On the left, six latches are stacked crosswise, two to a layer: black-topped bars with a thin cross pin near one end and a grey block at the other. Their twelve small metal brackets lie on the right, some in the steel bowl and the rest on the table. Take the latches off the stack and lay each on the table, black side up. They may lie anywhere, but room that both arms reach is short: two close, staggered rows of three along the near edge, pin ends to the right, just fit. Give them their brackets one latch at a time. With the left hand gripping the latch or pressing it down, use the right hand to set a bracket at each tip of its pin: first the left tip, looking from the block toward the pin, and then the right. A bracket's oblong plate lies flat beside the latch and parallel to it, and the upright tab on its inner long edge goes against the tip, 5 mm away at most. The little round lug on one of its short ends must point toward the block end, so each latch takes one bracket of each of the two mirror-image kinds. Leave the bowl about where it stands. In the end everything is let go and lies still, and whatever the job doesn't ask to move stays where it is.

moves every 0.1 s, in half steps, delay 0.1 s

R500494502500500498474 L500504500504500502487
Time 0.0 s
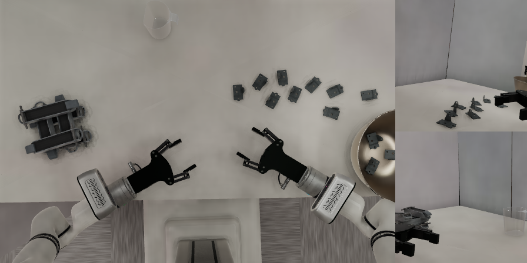C588 R532662246416515552553499585063e581604187 L498662240586511550551488415063e435602190

R500488504500500498474 L498508502509500505487
R495486509501498492484 L496506498517502510491
R498488520498498484500 L492500499526504515500
R499490526499498474500 L470492502540508528500
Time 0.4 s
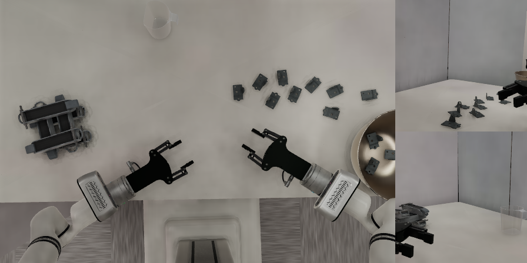C588 R533660249417523551551497586038e575605181 L496663240585511551551503414050e437604184

R504494530498500468500 L452488504549510537500
R516498532498500464500 L442482505553512552500
R516502530497496460500 L445478498556514562500
R511504529497494460500 L447480498560520567500
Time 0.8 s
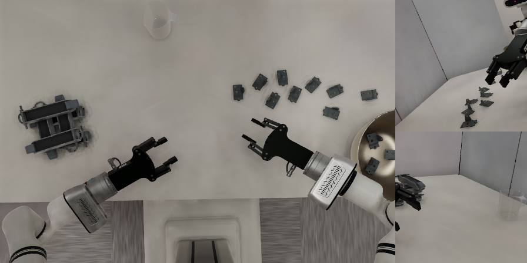C588 R534660255424545548547486587038e573606173 L485658242584522549532552421050e439605173

R510504529497492460500 L450484500560526567500
R510504529497490460500e536496512 L450486504561532569500e467488460
R508502529497490460500e549494524 L446488504563536571500e453484463
R522506530495490458500 L444488503561542569500
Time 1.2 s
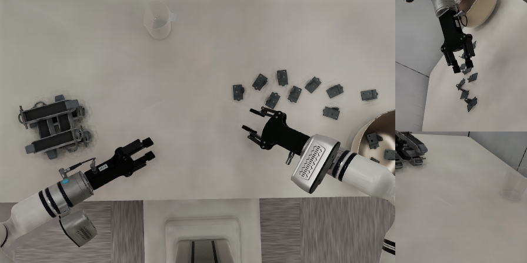C588 R535660261437566541537478591038e576605176 L475655243579542545479587455050e436604164

R518504532495486458500 L442490503558546568500
R512502531493484461500 L444490505556552568500
R512502531494484463500e538476582 L444488507554554566500
R512504531492484463500e535468591 L447486508550560563500e433472512
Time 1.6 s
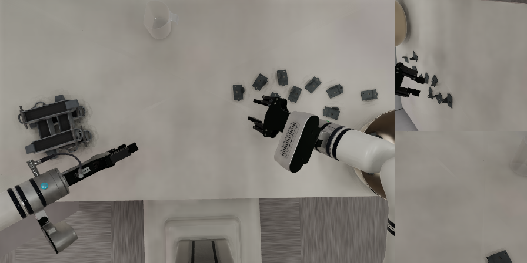C588 R537662266456585530519477595038e581602192 L462652244567563539428568516050e425600164

R520502536493484461500 L444486507544560561500e432468518
R514502535492484463500 L443484509541562558500
R510502531490484465500 L444486507535562554500
R510502533488484465500e477446593 L444486507526560549500
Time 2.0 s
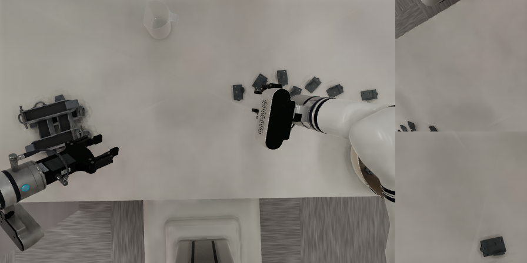C588 R540664272475595520505481598038e581595208 L452650245556577532425530559050e415594168

R508502533488484467500e466438591 L444484507522558548500
R510504537491486475500 L442482507517554544500
R506508534494490481500 L442482507511550541500
R503510522497494490500 L437482510506542534500
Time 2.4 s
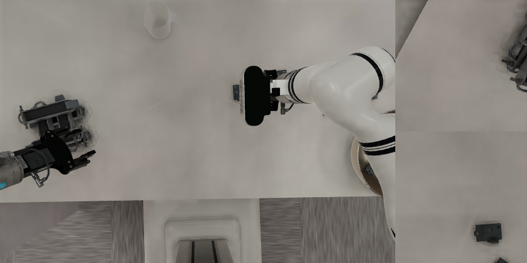C588 R542666278492599510493489599038e575586221 L440646246541588523450500587050e405586176

R497510512 L435480510505536526500
R498508502 L448482506504524516500
R496502500 L463486506503514508500
R496500498 L480492504500506502500
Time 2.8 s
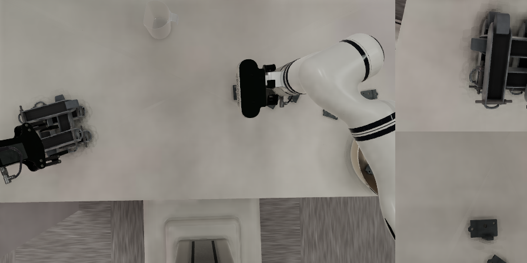C588 R542667279494599510491489599038e572583224 L430643247533593519469492595050e400580181

R496500498 L494496503
hold
hold
hold
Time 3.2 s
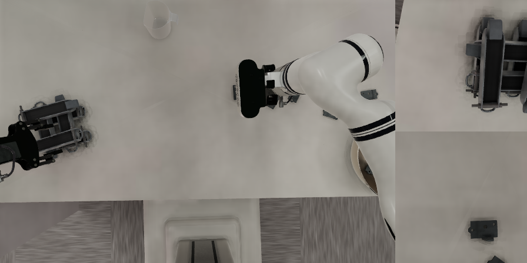C588 R542668279493599510491489599038e571583224 L429643248533593518470492595050e400579182

hold
R492510501 L488512497
R484520500498500502500 L475526495
R472536499499500506500 L446556490493500495500
R464548498499502508500 L428580484487502491500
R468544498 L428582484487498491500
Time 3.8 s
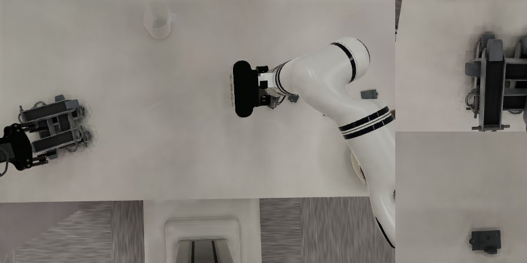C588 R537674279490599509492490599038e568583225 L418654245536592513471497596050e400579184

R474532499 L439576491491498493500
R482518502 L465560496495500495500
R486512500 L490544501
R494506501500500500480 L500528504
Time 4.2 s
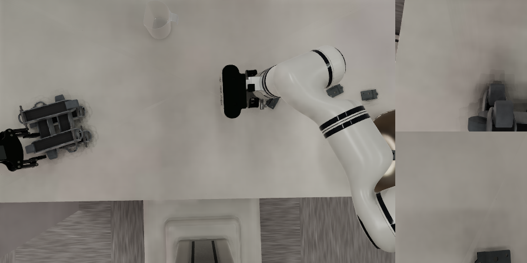C588 R534679279489599509493490599038e564583225 L410666244540591510471502596050e401579191

R496502500500500500480 L502520502
R500500500500500500478 L502510500500500502460
R500500500500500500488e510498503 L502506500498500502460
R500500500500500500494e510498503 L500504498498500500462
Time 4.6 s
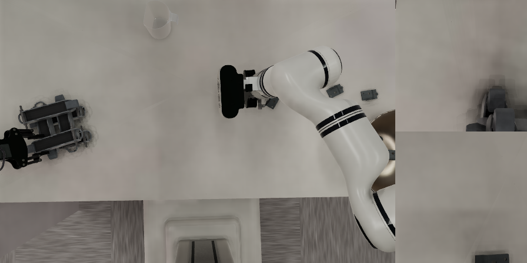C588 R533679279489599509492490599015e563582225 L410668244539591510471502596030e402579192

R502500502500500502494 L500504498500500500470
R506500501500500500494 L500504498500500500470
R504500502 L500504498500500500470
L500504498
